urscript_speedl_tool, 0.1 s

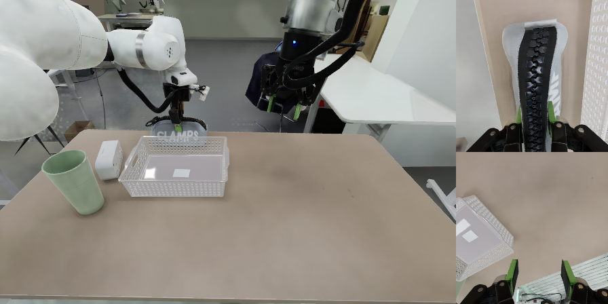R 135 238 457, -10 98 -15, 83 0 -56, 56. L -175 421 681, 0 100 -9, 1 -9 -100, 26. Camera 484, 1 62 78, 100 -2 0

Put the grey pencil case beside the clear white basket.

speedl(in_tool([0.000, 0.000, 0.000, 0.00, 0.00, 0.00]), a=5) # right
rq_move(83) # right
speedl(in_tool([-0.001, 0.000, 0.007, 0.00, 0.00, 0.00]), a=5) # left
rq_move(233) # left
